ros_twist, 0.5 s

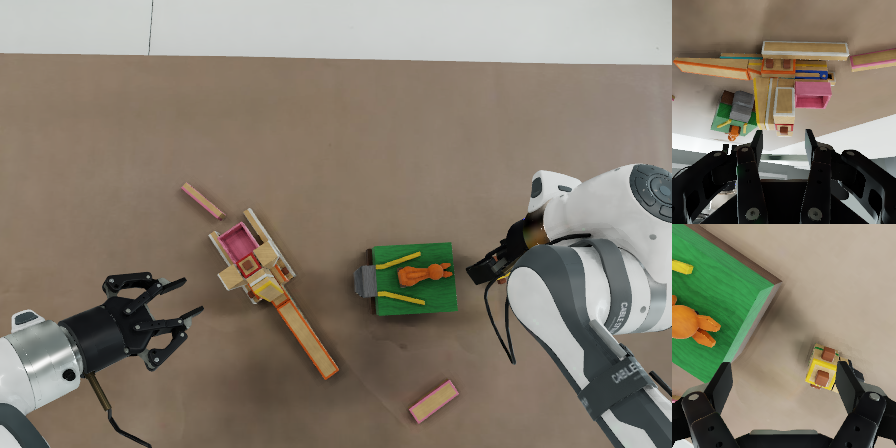R 504 -280 110, -13 18 -98, 56 -80 -22, 84. L 438 208 210, 37 -61 -70, 83 56 -5, 47. Camera 452 1 864, 15 -2 -99, 0 -100 2

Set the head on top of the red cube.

right_twist: {linear: {x: -0.008, y: -0.060, z: -0.048}, angular: {x: -0.17, y: -0.08, z: -0.24}}
right_gripper: {position: 0.084}
left_twist: {linear: {x: 0.000, y: 0.000, z: 0.000}, angular: {x: 0.00, y: 0.00, z: 0.00}}
left_gripper: {position: 0.048}
